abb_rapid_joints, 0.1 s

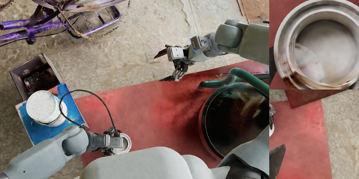R joints -137 -36 61 95 59 16 -37, 400 -152 316, 0 72 -70, 100 0 0, 87. L joints 47 -44 45 -97 4 19 34, 181 30 64, -9 -51 -86, -98 18 -1, 88. Camera 90 -6 1448, 22 -4 -97, -20 -98 0
T_ROB_R: MoveAbsJ [-136.9,-35.8,60.9,95.0,59.3,16.1,-36.7], vmax, fine, tool0;
T_ROB_R: g_MoveTo 86.8;
T_ROB_L: MoveAbsJ [46.9,-44.0,45.1,-97.3,3.5,18.7,33.6], vmax, fine, tool0;
T_ROB_L: g_MoveTo 87.6;

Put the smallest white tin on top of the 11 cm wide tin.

T_ROB_R: g_MoveTo 86.3;
T_ROB_L: MoveAbsJ [46.9,-43.9,44.9,-97.6,3.4,18.7,33.6], vmax, fine, tool0;
T_ROB_L: g_MoveTo 72.0;
